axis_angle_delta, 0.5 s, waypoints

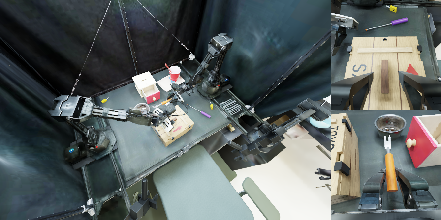R 43 -75 55, 11 86 -49, 99 -12 1, 18. L -142 6 142, 6 -70 -72, -100 -8 0, 41. Camera -434 216 837, 45 -26 -85, -50 -87 0

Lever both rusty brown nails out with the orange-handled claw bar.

right position: -0.2 -0.8 -2.9; rotation: -0.98 0.15 0.15 1.3; gripper: 0.0
left position: 0.2 -0.2 0.9; rotation: -0.99 0.12 0.09 1.1; gripper: 4.0
